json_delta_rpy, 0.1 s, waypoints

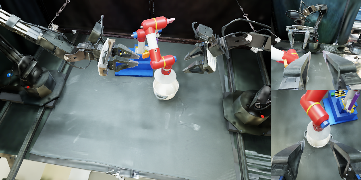R 74 -173 214, 2 74 -67, 99 -8 -6, 56. L -11 12 305, 3 -100 0, -99 -3 15, 27. Camera -426 -59 777, 53 9 -84, 15 -99 -2

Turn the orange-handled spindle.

{"right": {"position": {"x": -4.4, "y": -13.7, "z": 14.9}, "rotation": {"roll": -3.1, "pitch": -1.6, "yaw": -1.6}, "grip": 0.92}, "left": {"position": {"x": 22.3, "y": -0.7, "z": -18.1}, "rotation": {"roll": -1.2, "pitch": -0.3, "yaw": 8.9}, "grip": 0.41}}
